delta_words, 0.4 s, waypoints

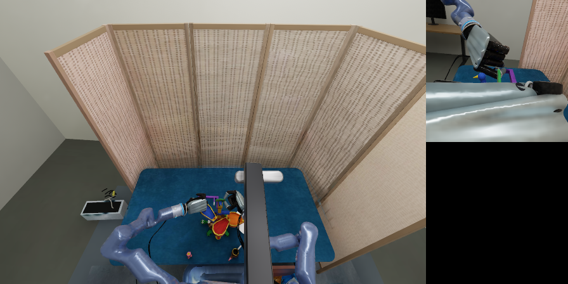R 65 955 478, -97 21 8, 7 -9 99, 11, tips -30 91 125, -29 124 129, -28 83 92, -42 84 79, -72 97 93. L -83 1005 509, -3 68 74, 100 5 0, 13, tips 15 88 120, 13 123 123, 15 85 84, 29 85 71, 58 99 87. Camera 1302, 0 72 70, 100 0 0

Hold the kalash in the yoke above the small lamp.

R right 39 up 10 near 1 tipnear 6 cw 10 tipleft 2 open 25t497493504i498511503 L left 1 up 24 near 25 ccw 1 open 5t500501500i500499500l500500500
